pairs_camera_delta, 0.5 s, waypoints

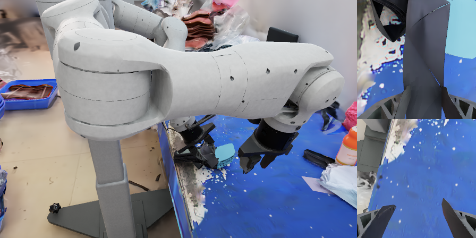R 181 115 596, -10 71 69, 90 -23 36, 55. L 107 132 874, 53 73 44, 81 -59 0, 33. Camera 683, 0 -84 -54

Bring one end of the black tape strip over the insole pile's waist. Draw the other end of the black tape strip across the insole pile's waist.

R: position x=+0 y=+0 z=+0 rotation rx=-0.1 ry=+0.0 rz=+0.0 grip=+1 | L: position x=-11 y=+33 z=+0 rotation rx=+11.3 ry=+0.9 rz=+4.0 grip=-33
